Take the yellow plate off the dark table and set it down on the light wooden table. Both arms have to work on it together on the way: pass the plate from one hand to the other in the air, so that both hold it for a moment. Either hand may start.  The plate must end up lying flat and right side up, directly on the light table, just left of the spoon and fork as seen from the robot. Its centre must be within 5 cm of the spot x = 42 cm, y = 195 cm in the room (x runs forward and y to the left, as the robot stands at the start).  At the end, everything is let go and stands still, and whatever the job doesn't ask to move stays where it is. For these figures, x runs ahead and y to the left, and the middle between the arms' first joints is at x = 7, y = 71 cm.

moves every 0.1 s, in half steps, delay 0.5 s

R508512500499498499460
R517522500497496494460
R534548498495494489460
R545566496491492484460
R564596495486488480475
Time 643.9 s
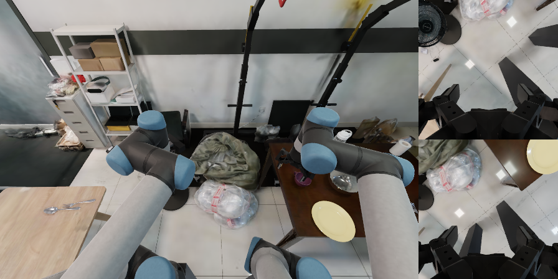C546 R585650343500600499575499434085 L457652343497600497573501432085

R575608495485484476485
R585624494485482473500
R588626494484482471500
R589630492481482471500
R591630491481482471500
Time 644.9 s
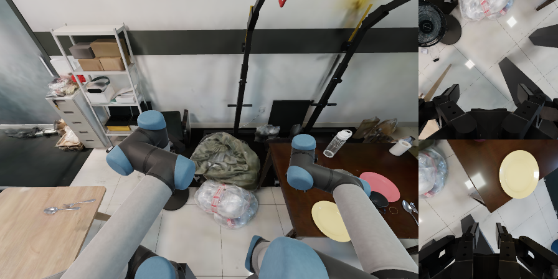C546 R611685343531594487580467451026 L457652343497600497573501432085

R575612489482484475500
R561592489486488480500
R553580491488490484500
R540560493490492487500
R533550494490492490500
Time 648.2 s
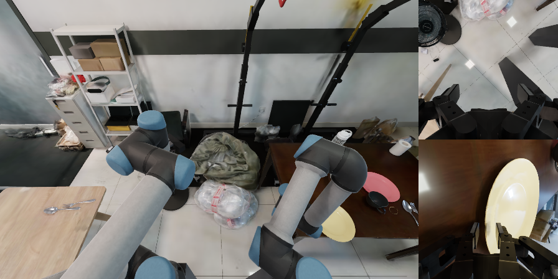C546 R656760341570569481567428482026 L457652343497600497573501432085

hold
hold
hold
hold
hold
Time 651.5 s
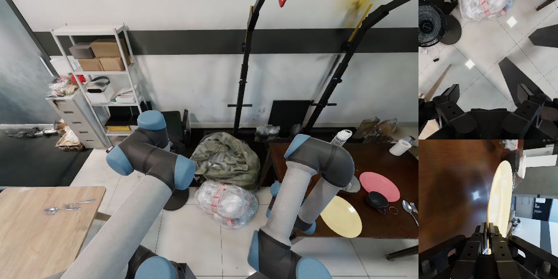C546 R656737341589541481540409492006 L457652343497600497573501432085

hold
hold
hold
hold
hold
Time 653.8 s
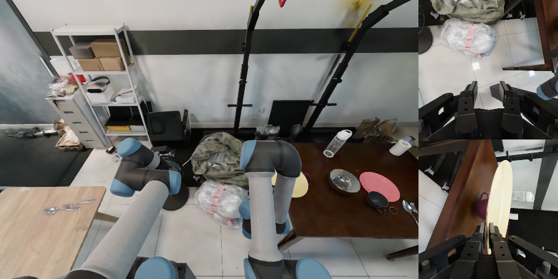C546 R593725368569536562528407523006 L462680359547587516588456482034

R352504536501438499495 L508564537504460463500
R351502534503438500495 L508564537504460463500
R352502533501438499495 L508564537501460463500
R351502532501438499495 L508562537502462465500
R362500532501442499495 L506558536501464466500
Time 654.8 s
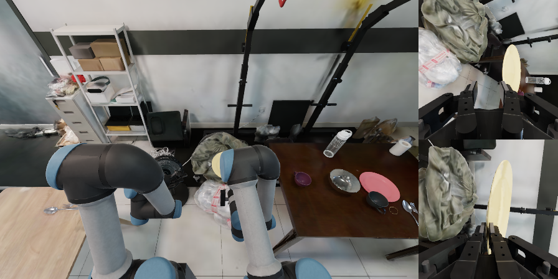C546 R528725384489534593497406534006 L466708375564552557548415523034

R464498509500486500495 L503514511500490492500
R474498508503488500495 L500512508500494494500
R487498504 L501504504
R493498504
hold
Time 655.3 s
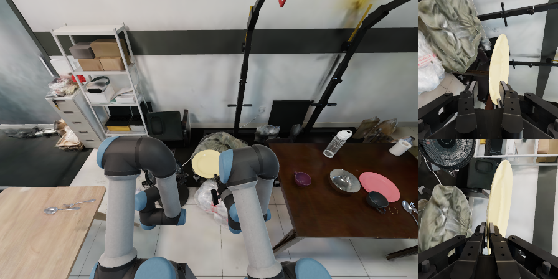C546 R510725388466534588488406532006 L467716380561541568529409529034

hold
hold
L505504509
L511508514
L526516528
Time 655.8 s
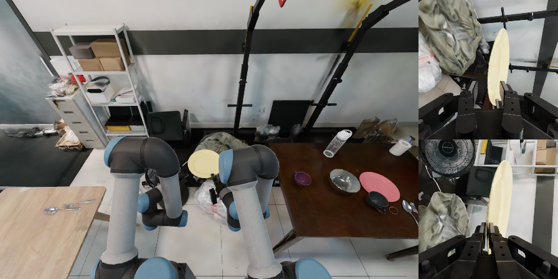C546 R506725388460533586486406530006 L467717381559539570525408530034

L536522535501500501500
L541526541
L541524541504500502500
L533520535
L529518528
L517512517
L511508512
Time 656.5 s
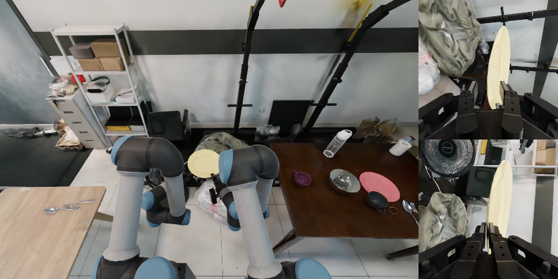C546 R505724389460533586486406530006 L473721387559539571526408529034

L504504504
L503504503
hold
hold
hold
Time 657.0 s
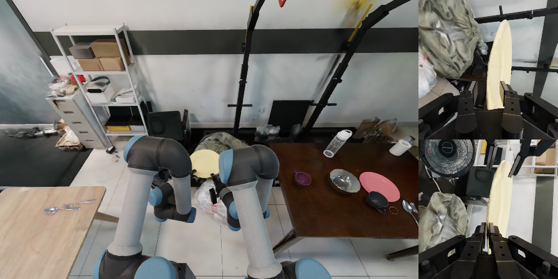C546 R505724389460533586486406530006 L478724393559538571526408528034

hold
L500502500499500501466
L500500500500500500466
L500500500500500500469
L500498500500500500484
L500500500500500500495
L500498500501500501495
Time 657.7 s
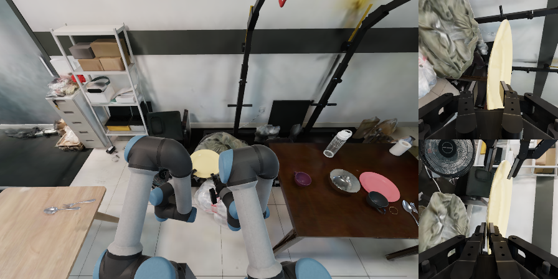C546 R505724389460533586486406530006 L479724393559538571526408528031

L500498500501500501495
hold
hold
hold
hold
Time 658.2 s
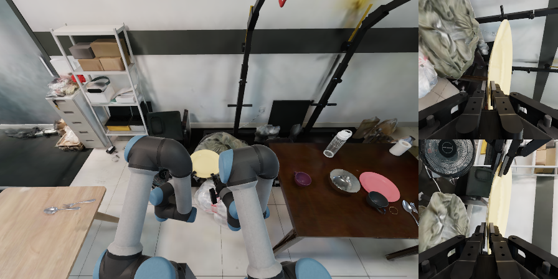C546 R505725389460533586486406530006 L479724393559539571526408528005

R499500499500500500540
R500500497500500500540
R503498492500500500539
R507494485500500500526
R515488466499500499514
R521482452
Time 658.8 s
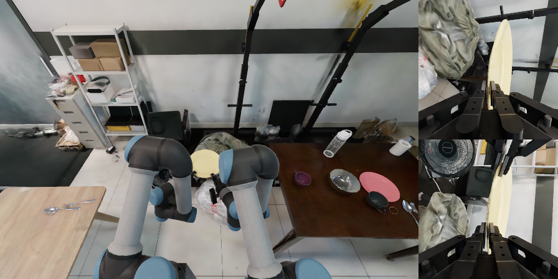C546 R505725389460533586486406530006 L479724393559539571527408528005

R528480440 L487500498500498500495
R528478437 L475500494499496499495
R527482444 L445500486499490499495
R521484452 L426502480499486499495
R515492469 L393504475500480500495
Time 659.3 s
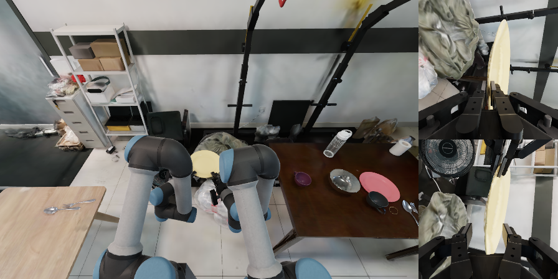C546 R507723385460533586486406530045 L479724393559539571527408528005

R509496478 L379506471499478499495
R504502490 L362506465499476499495
R503504494 L358506464497474500495
R501504499 L352508461497474500495
R500504497 L352508461497472500495
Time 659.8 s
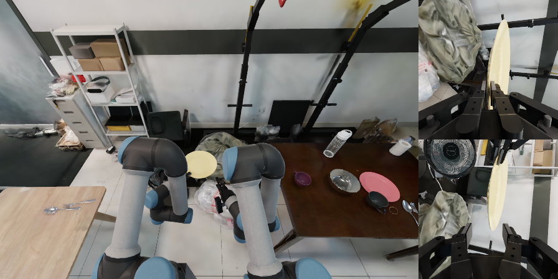C546 R513718373460533586486406530046 L466724390553539575524408530005

R500504497 L354506462499474499495
R500504497 L352506464499472499495
L352506464499474499495
L352504464497472500495
L354502465497474500495
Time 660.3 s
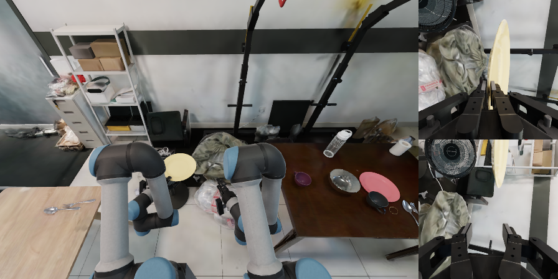C546 R513717372460533586486406530046 L434725382537540584517408536005

L351502465499472499495
L351502465499474499495
L352502464499474499495
L352500464497474500495
L352502464500472500495
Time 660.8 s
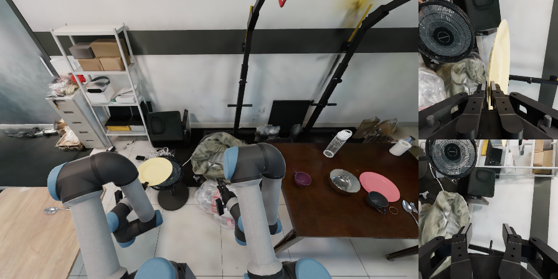C546 R513718372460533586485406530046 L404726375520541589509409540005

L351502465500472500495
L351502465500474500495
L351504462497474500495
L351504462497474500495
L351502462497472500495
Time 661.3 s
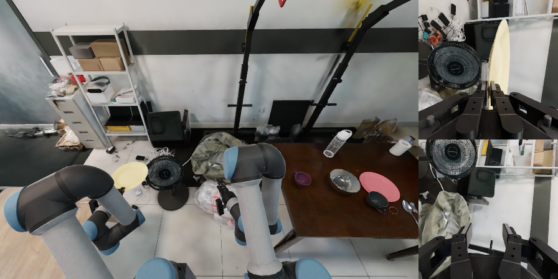C546 R513718372460534585485406530046 L368727366500543590499410543005

L351502462499472499495
L352506461499472499495
L352508461499472499495
L352510461499472499495
L352510461499472499495
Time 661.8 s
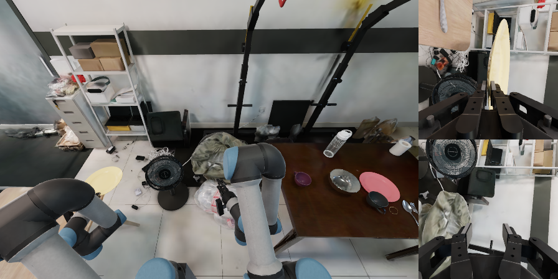C546 R513718372460534585485406530046 L335727358481544588490410543005

L352512461499474499495
L354510459496474498495
L354512459497474497495
L354512459497472497495
L354512459499472499495
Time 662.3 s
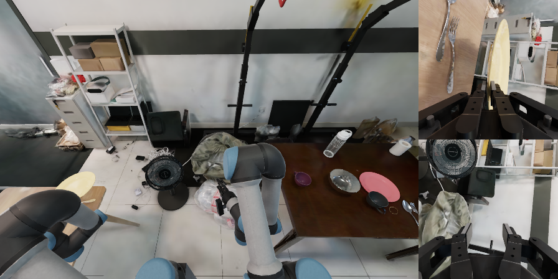C546 R513718372460534585485406530046 L305727350465545582481411541005

L353512458497472500495
L364512461499474499495
L375512464499476499495
L397512471499480499495
L410512472499484499495
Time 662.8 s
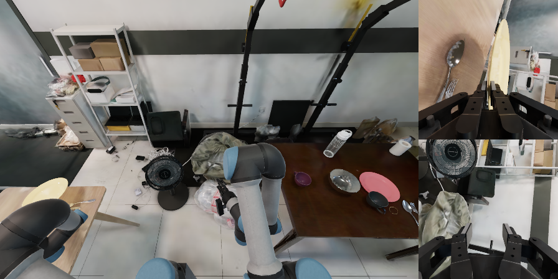C546 R513718372460534585485406530046 L272728342449547572472412538005

L433512478499488499495
L447512482499490499495
L466512488499492499495
L476512489
L490510493
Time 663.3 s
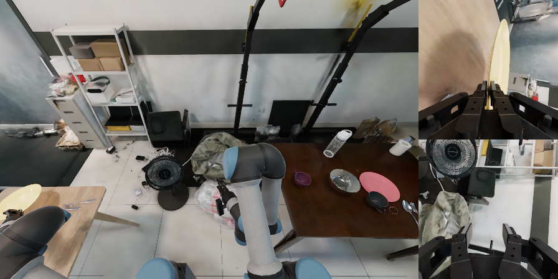C546 R513718372460534585485406530046 L243729335437548561466412533005

L494510494
L500510497
L500510497
L500510497
L500508497
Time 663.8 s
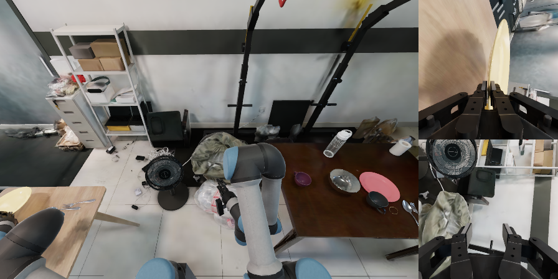C546 R513718372460534585485406530046 L233729332433548557463413532005

L500506497
hold
hold
hold
hold
hold
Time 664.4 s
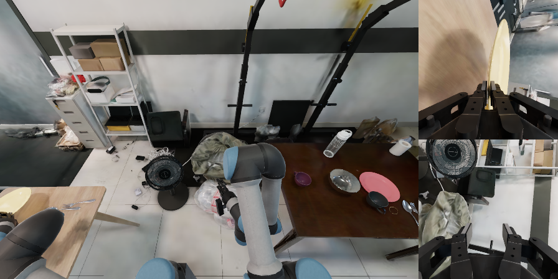C546 R513718372460534585485406530046 L233730332433549557463413532005

L499510501
L497518503499500499495
L496536504496500496495
L494546506493500493495
L491558508492500491495
L493558510492500491495
L493554510493500490495
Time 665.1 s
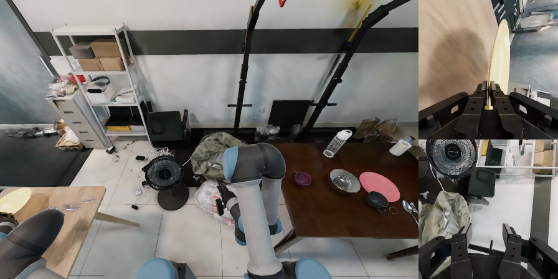C546 R513718372460534585485406530046 L233732332434549556463413532005

L494548508493500493495
L494538508494500494495
L496532507496500496495
L498524507
L501522504497500497494
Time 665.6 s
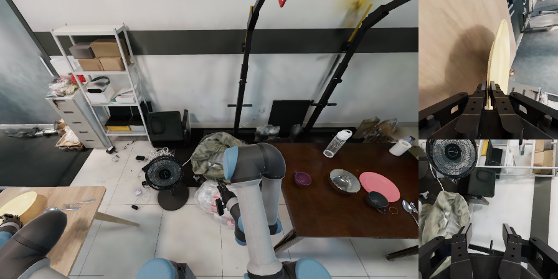C546 R513718372460534585485406530046 L232743333437556554457417536005

L503516503
L503512503
L503510503
L503510503
L503510503
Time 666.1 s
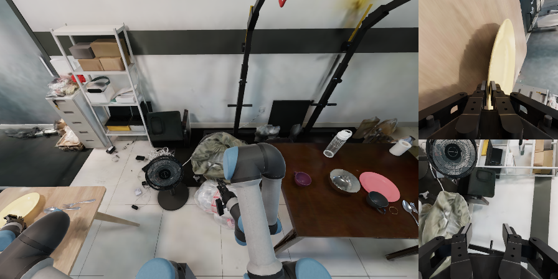C546 R513718372460534585485406530046 L230749334438559552455419538006

L501508501
L501504501
hold
hold
hold
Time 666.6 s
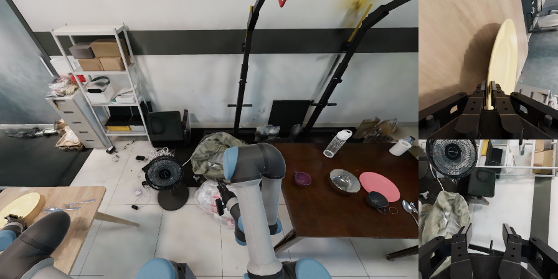C546 R513718372460534585485406530046 L230750334438559552455420538007

hold
L501508499500500500515
L501516499500500500515
L500520500500500500515
L499514501
L501504499
L504498493
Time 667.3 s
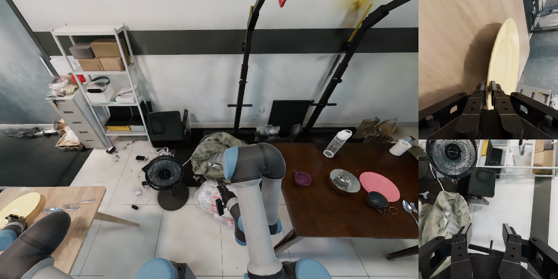C546 R513718372460534585485406530046 L231750334439560552454420539007

L513492485
L517486481
L526482472
L528480468
L535458461
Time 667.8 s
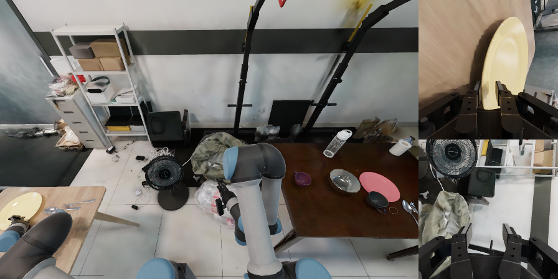C546 R513718372460534585485406530046 L232756334439561551453421539022

L536438460
L532410464
L522400471
L513404479
L510414482
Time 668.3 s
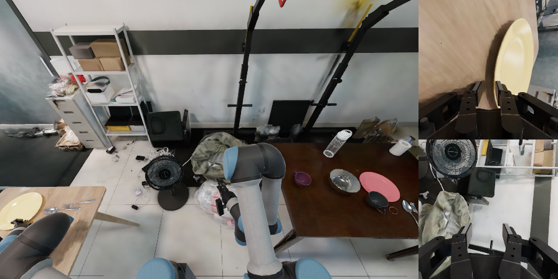C546 R513718372460534585485406530046 L238756329440561551453421539022

L507436487
L503448489
L497466494
L496474496
L494480497
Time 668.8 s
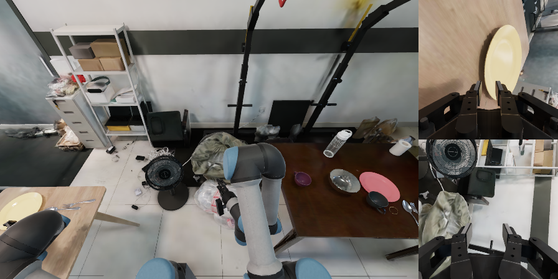C546 R513718372460534585485406530046 L246740322440561551453421539022

L494480497
L494480497
L494480497
L496484498
L497490500
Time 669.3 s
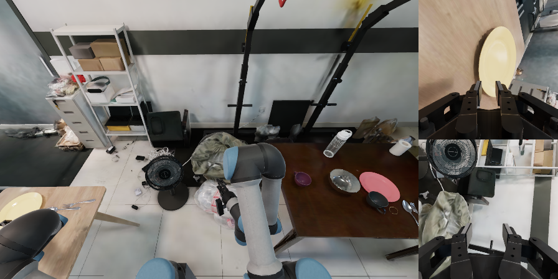C546 R513718372460534585485406530046 L247737321440561551453421539022

L497494500
hold
hold
hold
hold
hold
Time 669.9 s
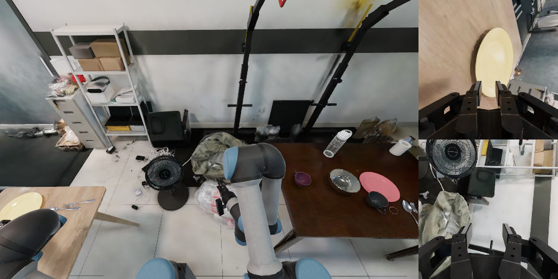C546 R513718372460534585485406530046 L246734321439560551454420539022

hold
hold
hold
hold
hold
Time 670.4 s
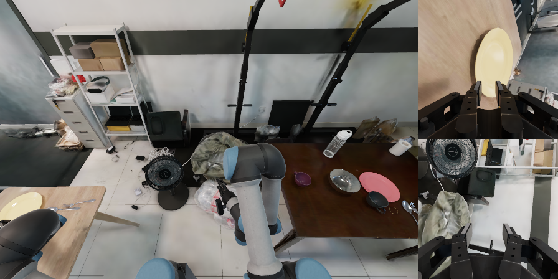C546 R513718372460534585485406530046 L246734321439560552454420539022

hold
hold
hold
hold
hold
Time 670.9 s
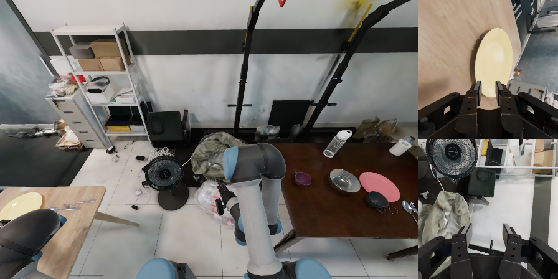C546 R513718372460534585485406530046 L246734321439560552454420539022

done
